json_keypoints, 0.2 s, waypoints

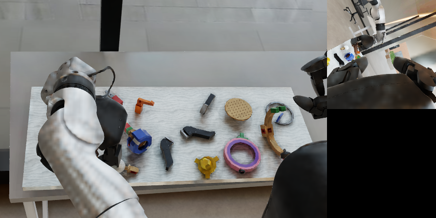R 303 -135 293, -5 100 0, 39 2 92, 46, tips -23 71 125, -21 124 117, -53 60 56. L 283 216 104, 1 28 -96, -46 -85 -26, 38, tips 3 59 128, 3 105 132, 42 40 58. Camera -135 202 780, 61 -16 -78, -8 -99 14
{"right": {"points": [309.6, -254.9, 292.8, 290.3, -135.7, 263.1, 315.9, -134.6, 323.8], "thumb": [-22.7, 70.6, 125.4], "index": [-21.1, 124.2, 117.3], "middle": [-53.3, 59.9, 56.4]}, "left": {"points": [281.4, 181.9, 219.0, 269.6, 191.0, 96.4, 296.3, 240.4, 111.3], "thumb": [3.5, 59.3, 128.3], "index": [3.4, 105.1, 132.3], "middle": [42.3, 40.4, 58.4]}}

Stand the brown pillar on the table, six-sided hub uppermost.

{"right": {"points": [309.7, -254.9, 292.8, 289.2, -135.7, 260.5, 317.0, -134.5, 326.3], "thumb": [-22.5, 71.4, 125.3], "index": [-21.0, 123.7, 117.2]}, "left": {"points": [281.6, 182.0, 228.0, 278.1, 207.0, 110.2, 287.2, 224.1, 115.3]}}
